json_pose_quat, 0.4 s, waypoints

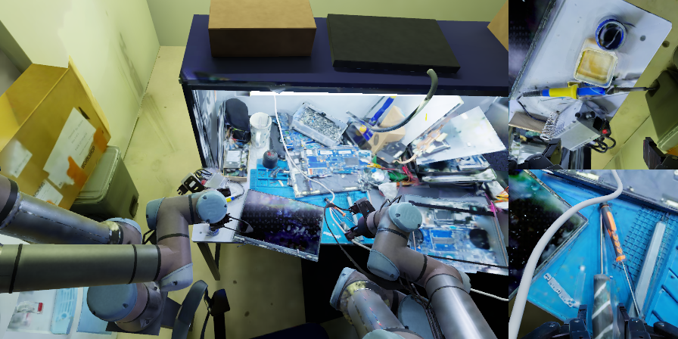R 287 -309 44, 21 12 -97, 52 -85 1, 35. L 350 214 121, 53 23 -82, -40 92 0, 87. Camera -85 32 992, 54 3 -84, 8 -100 2
{"right": {"position": [0.287, -0.309, 0.044], "rotation": [0.030, -0.956, -0.269, -0.117], "gripper": 0.035}, "left": {"position": [0.350, 0.214, 0.121], "rotation": [0.295, -0.197, 0.933, 0.061], "gripper": 0.087}}

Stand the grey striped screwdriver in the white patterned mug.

{"right": {"position": [0.290, -0.305, 0.022], "rotation": [0.030, -0.955, -0.270, -0.117]}, "left": {"position": [0.351, 0.214, 0.122]}}
